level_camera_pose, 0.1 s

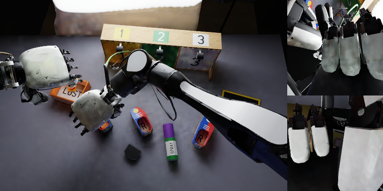R -125 648 207, 15 94 -32, 87 3 50, 36, tips 40 102 68, 43 41 74, 22 73 5, 37 71 -9, 48 71 -25. L -221 531 251, 23 90 -37, 85 0 52, 56, tips 43 -113 73, 43 -31 76, 22 -72 11, 34 -72 -3, 47 -70 -18. Camera 726, 0 92 40, 100 0 0
R469662302515594468587503550036t500500500i500500500m500500500r500500500l500500500 L445633313523590463585500552056t500500500i500500500m500500500r500500500l500500500

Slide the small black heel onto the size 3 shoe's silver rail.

R476656302504594467589511544068t499508501i500492502 L449635311517592464590500544062t500501500i500499500
